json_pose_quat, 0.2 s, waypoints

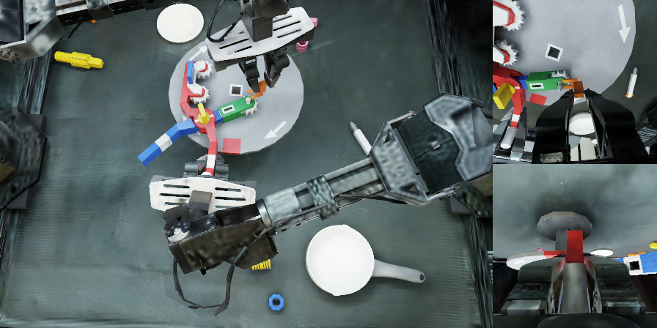R -34 39 124, 72 -5 -70, 6 100 -1, 12. L 81 -42 170, -11 -5 -99, 40 -92 0, 12. Camera -263 -23 776, 33 1 -95, 2 -100 0
{"right": {"position": [-0.034, 0.039, 0.124], "rotation": [0.390, 0.028, 0.920, -0.016], "gripper": 0.012}, "left": {"position": [0.081, -0.042, 0.170], "rotation": [0.012, 0.978, 0.202, -0.060], "gripper": 0.012}}

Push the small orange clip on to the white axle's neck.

{"right": {"rotation": [0.390, 0.027, 0.920, -0.017], "gripper": 0.000}, "left": {"position": [0.077, -0.043, 0.167], "rotation": [0.015, 0.976, 0.206, -0.070], "gripper": 0.000}}
